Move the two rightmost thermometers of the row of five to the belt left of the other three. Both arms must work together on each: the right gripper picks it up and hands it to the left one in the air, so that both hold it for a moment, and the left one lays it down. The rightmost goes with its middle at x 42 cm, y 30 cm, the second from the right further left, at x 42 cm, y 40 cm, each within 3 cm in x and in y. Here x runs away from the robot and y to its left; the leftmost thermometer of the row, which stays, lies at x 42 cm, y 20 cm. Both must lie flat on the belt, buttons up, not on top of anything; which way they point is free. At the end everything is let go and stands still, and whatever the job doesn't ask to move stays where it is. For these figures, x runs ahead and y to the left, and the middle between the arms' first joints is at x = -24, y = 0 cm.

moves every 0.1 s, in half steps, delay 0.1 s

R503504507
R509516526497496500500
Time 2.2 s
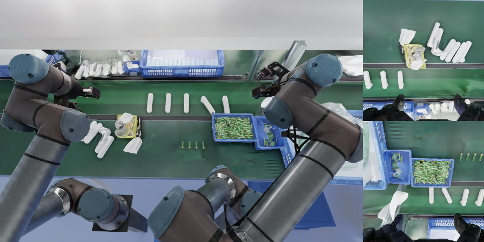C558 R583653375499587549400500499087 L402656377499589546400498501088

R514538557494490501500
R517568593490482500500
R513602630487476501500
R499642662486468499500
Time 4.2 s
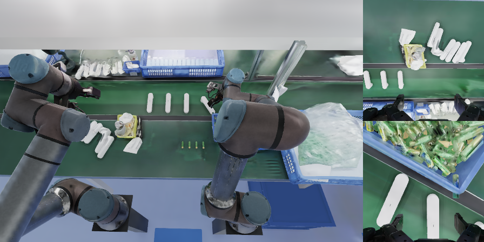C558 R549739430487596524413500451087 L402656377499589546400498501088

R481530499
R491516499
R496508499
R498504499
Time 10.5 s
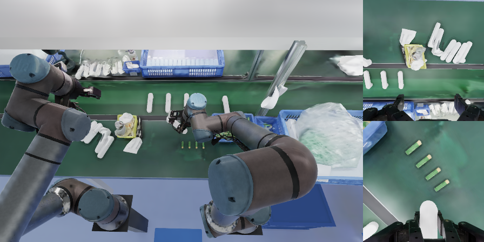C558 R499735384479597516437499422031 L403657377499589545400499500088

L650606586462472460500
L686638597449464454500
L653616578458470462500
L674638576448462460500
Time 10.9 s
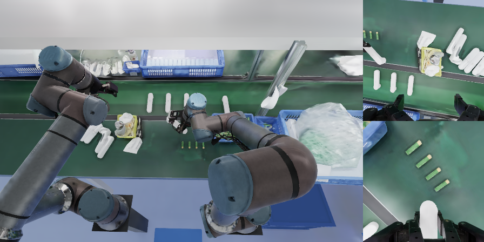C558 R499735385479597516437500422031 L419669387509594532402514489088

L691660571440456460500
L656632553449464468500
L675658547439456468500
L687678538431450470500
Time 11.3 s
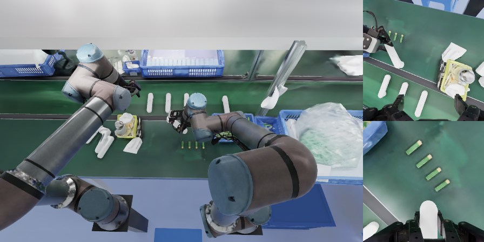C558 R499735385480597516437500422031 L439686395521597513408524469088

L651644527445460477500
L661662520435454480500
L660670507433452484500
L662680498428450487500
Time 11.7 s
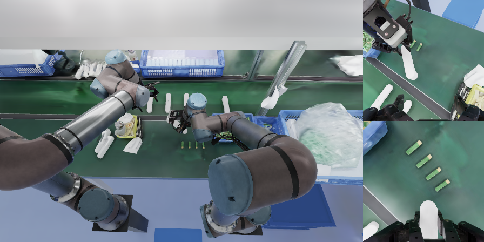C558 R499735385480597516437500422031 L459705399531595493418523447088

L653676489428452490500
L629654485436458493500
L595618485451468497500
L563578488467478498500
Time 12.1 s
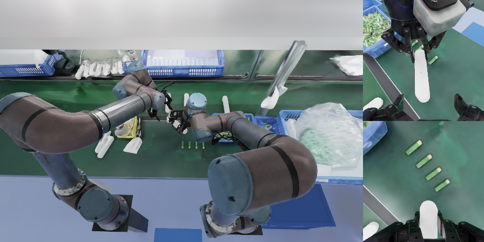C558 R499735385480597516437500422031 L477725398539588473432508427088

L535546493481488499500
L520524497490494500500
L510510500
L506504499
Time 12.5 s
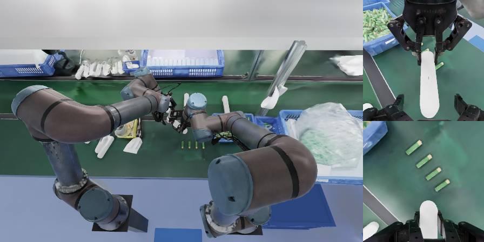C558 R499735385480597516437500422031 L483733397541585467437500422088

hold
hold
hold
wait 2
R500500500 L500500500500500500460
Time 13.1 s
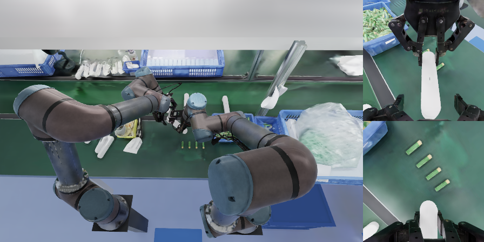C558 R499735385480597516437500422031 L483733397541585466437499422088

R500498500 L499500502501500498460
L499500502501500498460
hold
L499500502500500500460
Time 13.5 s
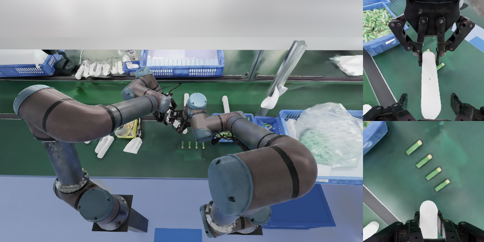C558 R499734385479597516437500422031 L483733397541585466437500422070

L498500499500500500460
L498500499500500500460
L498500499500500500460
L500500500500500500460
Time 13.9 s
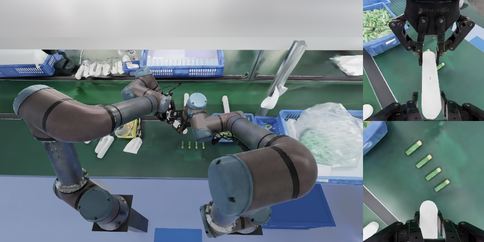C558 R499734385480597516437500422031 L483733397542585466437500422036

L502498501500500500469
L502498501500500500470
L502498501500500500470
R500500500500500500540
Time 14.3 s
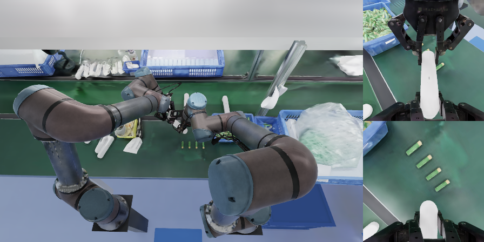C558 R499734385480597516437500422031 L483733397542585466437500422031

R500500500500500500540
R500500500500500500540
R500500500500500500540
R501500498501500498540
